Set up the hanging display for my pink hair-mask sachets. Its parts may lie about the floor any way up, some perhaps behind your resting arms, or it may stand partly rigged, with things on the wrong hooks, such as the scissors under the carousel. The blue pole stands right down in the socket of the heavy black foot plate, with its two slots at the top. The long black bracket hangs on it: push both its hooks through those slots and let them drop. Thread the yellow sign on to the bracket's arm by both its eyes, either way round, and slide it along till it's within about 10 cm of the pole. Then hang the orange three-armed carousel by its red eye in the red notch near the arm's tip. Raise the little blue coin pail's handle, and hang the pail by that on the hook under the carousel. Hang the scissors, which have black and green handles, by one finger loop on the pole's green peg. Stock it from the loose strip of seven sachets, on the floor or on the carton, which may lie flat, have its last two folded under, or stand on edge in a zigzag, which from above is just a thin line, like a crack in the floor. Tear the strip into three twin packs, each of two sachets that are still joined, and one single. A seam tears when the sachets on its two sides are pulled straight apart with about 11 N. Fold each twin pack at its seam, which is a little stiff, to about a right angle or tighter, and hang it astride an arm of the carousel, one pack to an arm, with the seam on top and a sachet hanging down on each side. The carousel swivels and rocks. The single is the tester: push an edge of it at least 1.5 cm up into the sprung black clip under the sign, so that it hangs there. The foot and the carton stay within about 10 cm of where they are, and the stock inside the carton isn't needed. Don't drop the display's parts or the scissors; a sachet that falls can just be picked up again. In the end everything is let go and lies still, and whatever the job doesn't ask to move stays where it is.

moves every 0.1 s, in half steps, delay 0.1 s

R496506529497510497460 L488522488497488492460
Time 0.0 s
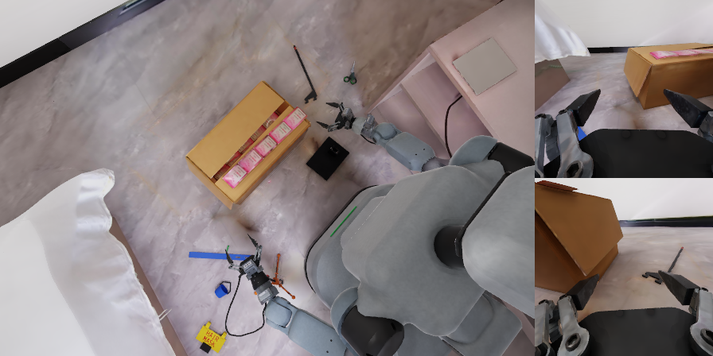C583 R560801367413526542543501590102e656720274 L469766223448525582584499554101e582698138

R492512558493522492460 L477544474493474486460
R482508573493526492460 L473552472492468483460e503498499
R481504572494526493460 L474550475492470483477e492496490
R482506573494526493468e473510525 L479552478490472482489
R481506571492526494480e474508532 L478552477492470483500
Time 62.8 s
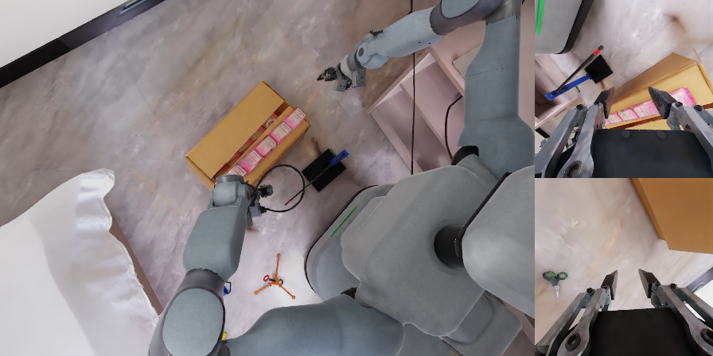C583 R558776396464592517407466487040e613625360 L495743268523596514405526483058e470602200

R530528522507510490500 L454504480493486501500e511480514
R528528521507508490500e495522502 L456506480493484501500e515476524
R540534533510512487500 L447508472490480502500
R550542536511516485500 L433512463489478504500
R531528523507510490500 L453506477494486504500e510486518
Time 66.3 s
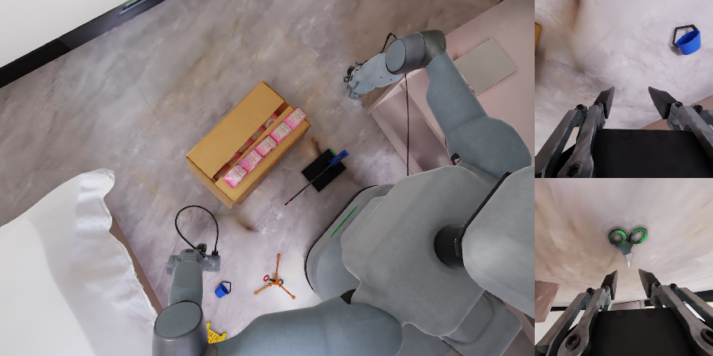C583 R607809428519577560404503527040e600665356 L435787203492599492497491400058e463627186

L497530437497476507500
Re488500497 L493528433495476511500
Re486500496 L494526431495478511500
L496526430495478511500
L497516457497486507500e504518471
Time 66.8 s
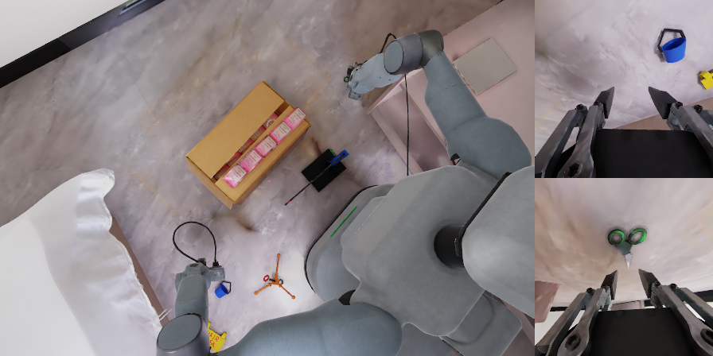C583 R607809428519577560404502527040e599665356 L434795186485598485519488402058e463633178

L497514457497488507500e506516472
R504500500 L491514448497482512500
L497520429493478510500
L499514453495486506500
L496512454496488509500
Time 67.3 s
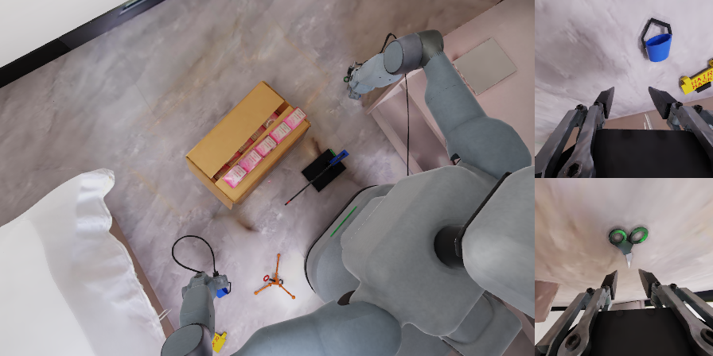C583 R607808428519577560404503527040e598665356 L433799172480596478534486407058e464638172

L495514443494484513500
L500518426492480512500
Re486502496 L500512452495488506500
Re486502496 L498510451494488508500
L496510441494484513500
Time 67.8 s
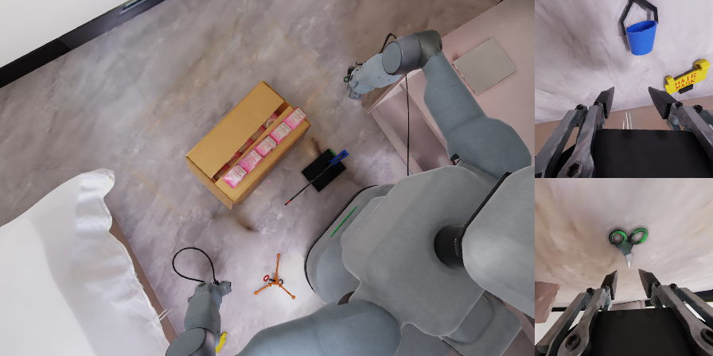C583 R607809428519577560404502528040e598665356 L432802159476592470547485413058e465643169

L502514426492480514500e510528474
L501510450494486508500
L501510454494488508500
L498510440492484514500
L504512423491482516500
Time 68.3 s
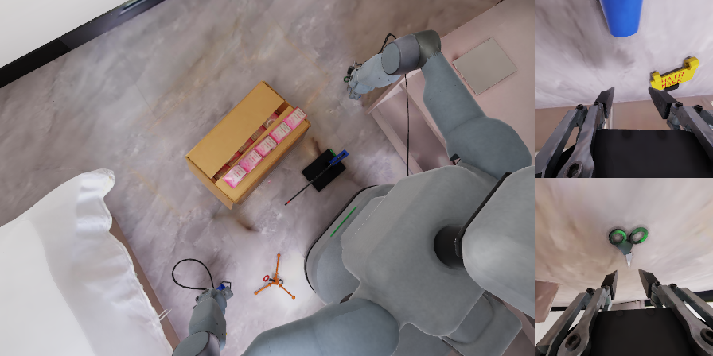C583 R607809428519577560404503527040e597665356 L432804144471587461561485422058e467648165

L502510451494488508500
L500508452494488508500
L498508442493486515500
Re486502496 L503510425491484516500
Re486502496 L503508449494488508500
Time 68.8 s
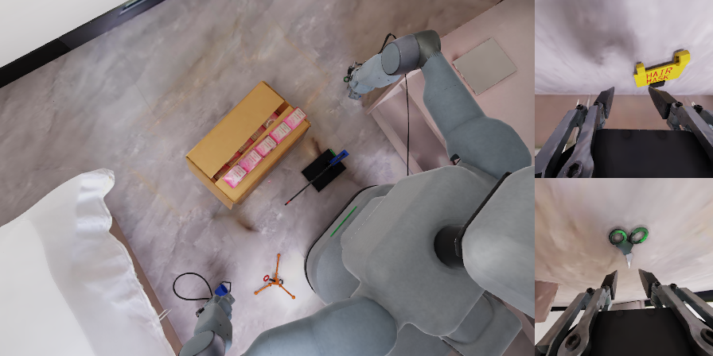C583 R607809428519577560404502528040e597665356 L433807129468581451572488432058e468655163

L497508453495488511500
L496508441493484515500
L503508429492484514500
L498506455495490511500
L496506465496492509500
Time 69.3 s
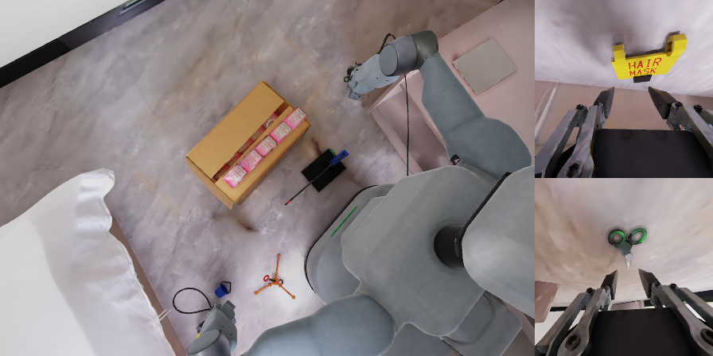C583 R607809428519577560404503527040e595665355 L434809114467575442582492443058e471662161

L497506468496492509500
L498504466496494509500
L497502472497494507500
L496502479498494505500
L496502485e498510514
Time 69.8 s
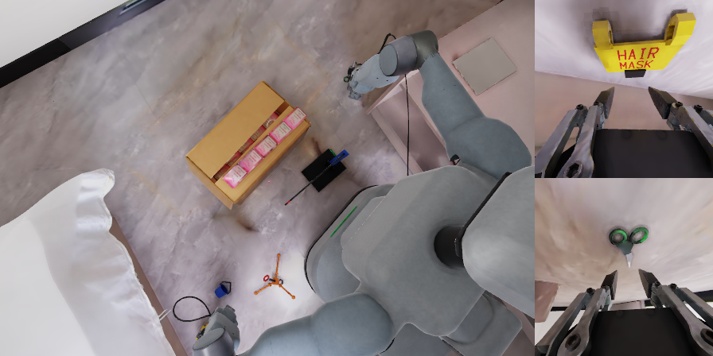C583 R607809428519577560404503527040e595665355 L434810105467571438586496450058e472667161

L497502488500498504500e497510516
L495500487498498504500
L495500487
L498502486498498504500
L500502491
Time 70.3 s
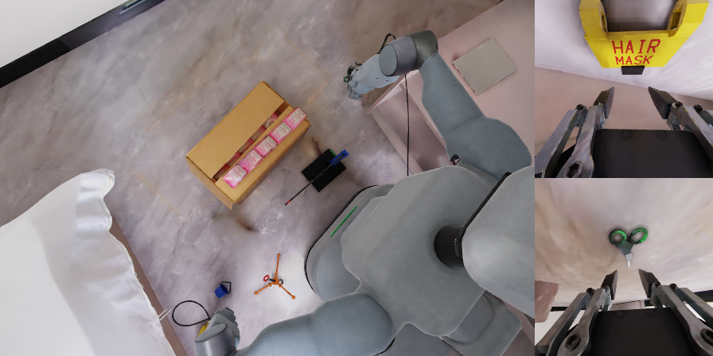C583 R607809428519577560404503527040e595665355 L433810101467569436588498452058e472669163

hold
L496500505e495502511
L496500505e495502511
L494500504
hold
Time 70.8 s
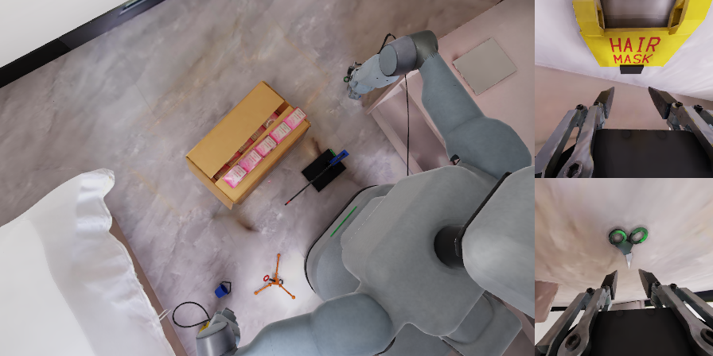C583 R607809428519577560404503527040e595666355 L433810101466569436588499453058e472670164

hold
hold
R500520504 L498518495
R503536508 L497534492
R507542508499502497500 L497536492
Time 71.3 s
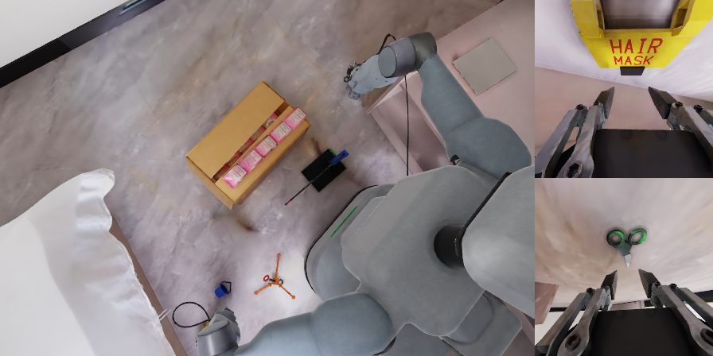C583 R607809428519577560404502527040e595667355 L433811100466569436588499453058e473671164

R507532508 L496528489
R501520507 L497518492
R505518504 L498514495
R505518502 L499514497
R504518502 L501516498e505522518
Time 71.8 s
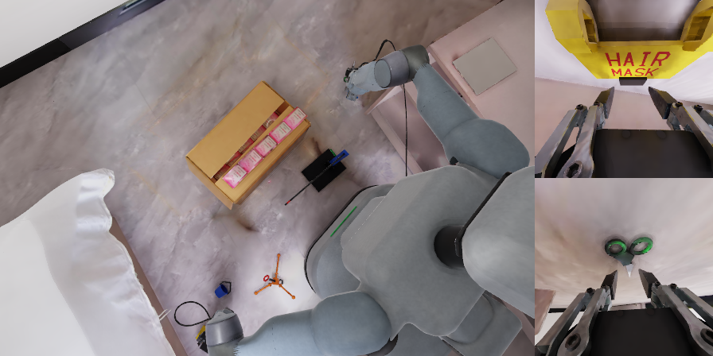C583 R607817430520578560404503528040e595676351 L432818099466569436588499452058e475680167

R504516502 L501516498e505522518
R504516500 L497512497
R504516500 L500512496
R503512499 L502508496
R503506499 L502504501
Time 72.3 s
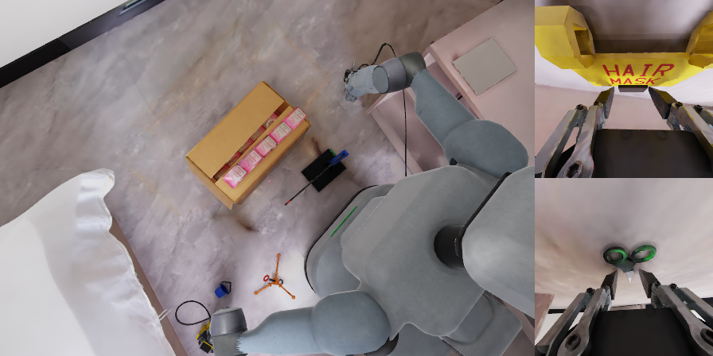C583 R607820430520577560404503528040e596680349 L432822098466569436588499452058e477684169

R504504495
R504504495
R504504495
R504504495
R504504495
R504504495
R504504495
R504504495
R504504495
R504504495
R504504495
R502506495500502500460 L500500500500502500460
R503508493500502500460 L500500500500502500460
R506508492498502499471 L499500502500502500460
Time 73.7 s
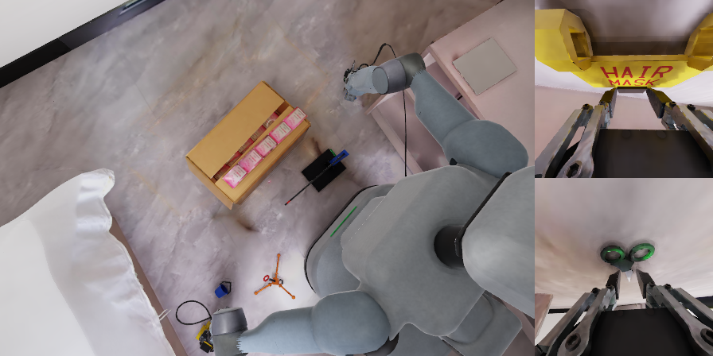C583 R607821431520577561404503529022e596681349 L433822098466568436588499452046e477684169

R503506493498500499487 L500500500500500500460
R503498493498500499487 L500492500500500500460
R503490493498500499487 L500484500500500500460
R497454501 L503448503
R492418514 L507418508
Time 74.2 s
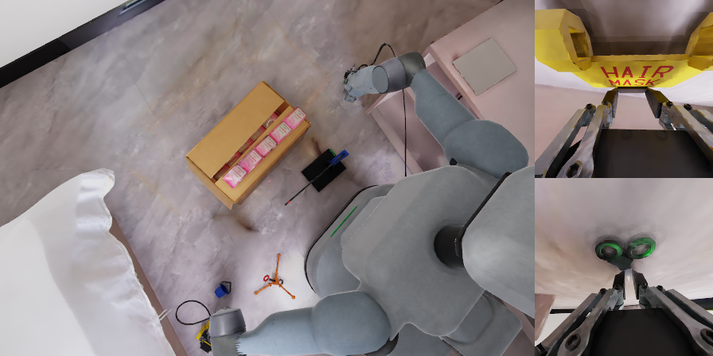C583 R607820429521578559404504529014e595679350 L433819099466569436588499452044e476682169

R492436518 L510446507
R497476507 L512488508
R506498501 L505500504
R505496504
R505496504 L497498497
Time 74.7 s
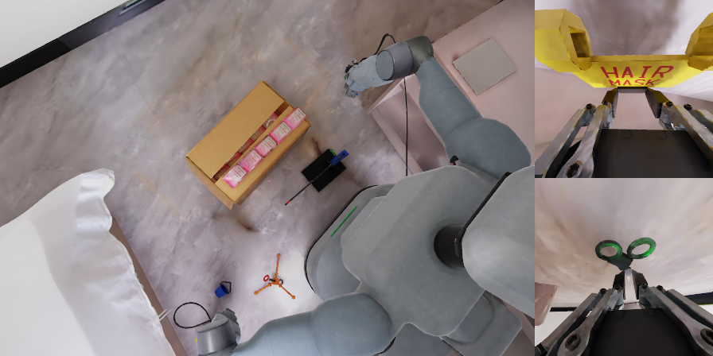C583 R606811431521578559404503529014e594669354 L434811100466569436588499452044e472671166

R503496503 L497498497
R500496504
R501498503
hold
hold
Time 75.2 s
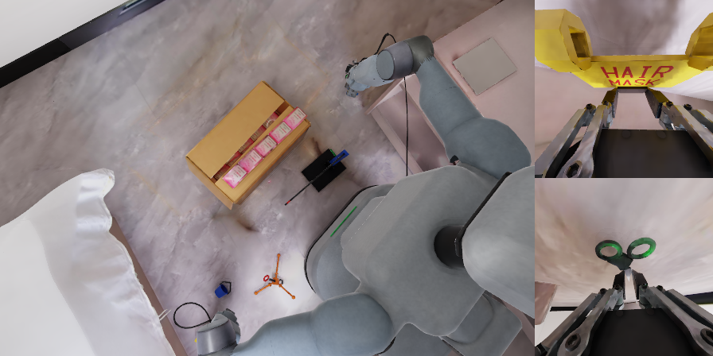C583 R606810431521578560404503529014e595669354 L434811100466569436588499452044e472671166

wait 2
R487498485495492502490 L505492528501508494490
R476498470488486503490 L511484558502516486490
R475498458483484503490 L519484574506518483490
R485498474488490501490 L516490547504510491490
R487498475489490500490 L518488543502510490490
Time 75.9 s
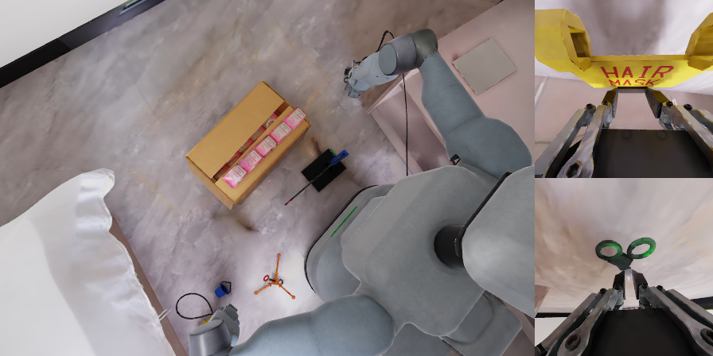C583 R602810427514582556402503520014e594664355 L434808109464572440582494443044e469665167

R480498467487486501490 L516484558502516486490e481464533
R475496458485484504490 L517480574503520484490e478458540
R484496473490490502490e514478508 L512488551502514490490
R488496473488490501490e517478510 L517486545502510490490
R479496464486488502490 L518480557502516486490
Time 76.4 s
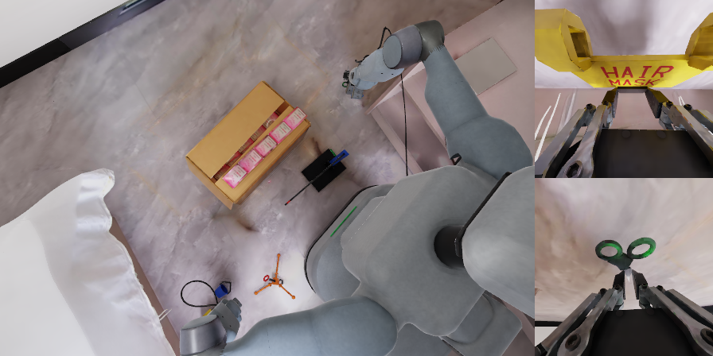C583 R598809419507587548400504508014e595658357 L438804122464576446573487433044e465656173

R472492459485484504490 L518478576505520485490
R484494473490490502490 L515486550502512490490
R488492473488490501490 L517484545500510489490
R483490464487486501490e516474507 L520478557502516486490
R479486460486484502490e520470509 L519474574505520485490
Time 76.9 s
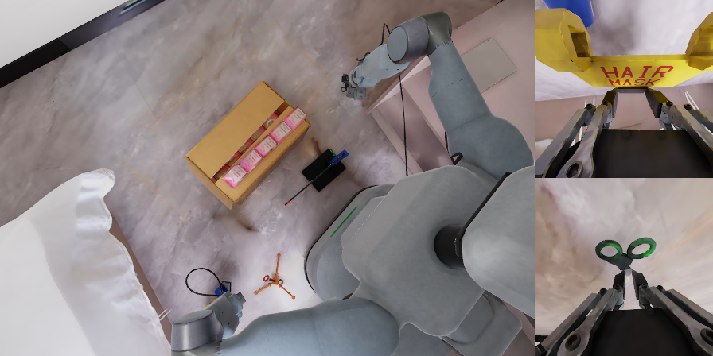C583 R592808412500592539400502495014e596652358 L441799136466581452561480423044e463648178

R483492470488492503490 L518482548502512490490
R483490470488490503490 L519482546500512489490e498470504
R482488466488486503490 L523478556502516486490e499462502
R481484459486484502490 L523474572505518485490
R487490470489490500490e520482505 L517482549502512490490
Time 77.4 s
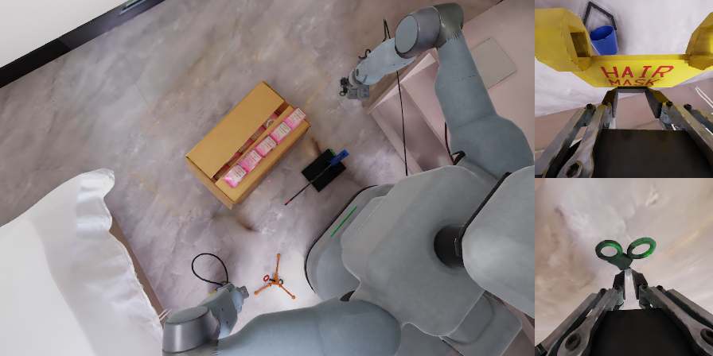C583 R588805403494596528401498483014e598646359 L444794150468585459547476415044e462639183

R485488469488490501490e524482506 L518482548500512489490e502472501
R479484460485488504490 L526478555501518487490e503466497
R475482454485484504490 L528476574505520485490
R486488472490490502490 L523484547502512490490
R489488466488490501490e516486503 L520484544502512490490e503478493
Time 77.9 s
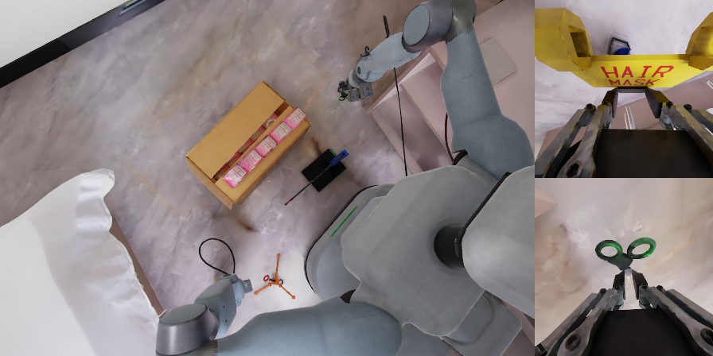C583 R584801395490598516404494472014e601641360 L449788164471589464532474409044e462631186

R482484457486484502490e521482503 L529482553502518486490e505474489
R478480451485484504490 L533480574503520484490
R483488470490492502490 L522488549501512492490
R488488468490490502490 L521488547501512492490e503488488
R485484456486484502490 L531486553501518487490e505484485
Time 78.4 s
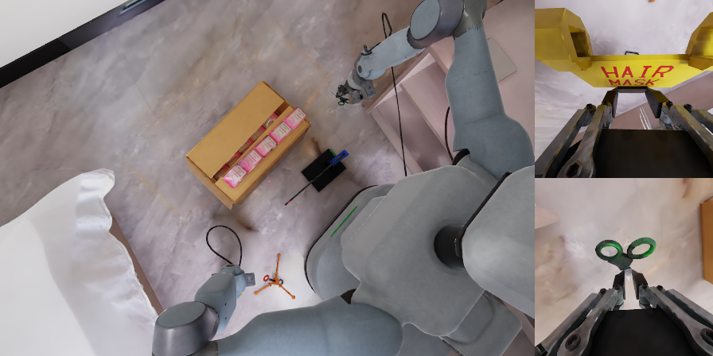C583 R580798386486599505408489463014e604637361 L454785175475591468516471406044e463625188

R480480447484482502490e513486501 L534484575505520485490
R480482447484482502490e514488502 L537486574503520484490
R478482446483484503490 L536486571503522484490e502486510
R478482446483484503490 L537488569503522484490e502490501
R478484446485484504490 L540490568503520484490
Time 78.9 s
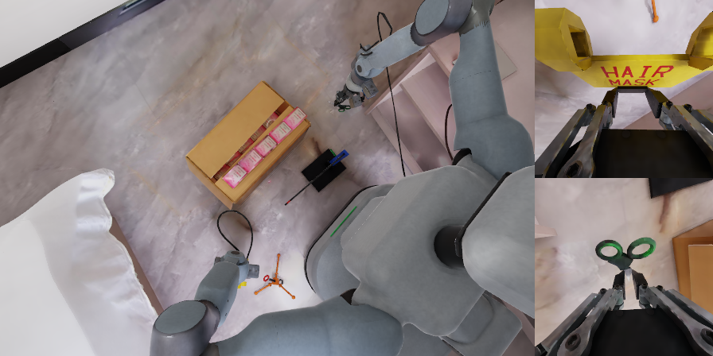C583 R576795375485598491414482452014e605635361 L461781189481594473497472404044e464622189

R479486444485482504490 L539490570502522486490
R482486443483482503490 L538490567502522486490
R479486444483482503490e496502500 L540492566503522484490e500498520
R477488444483482503490e494504499 L540494568502522486490e500502520
R476490445485484504490 L540496568502520486490
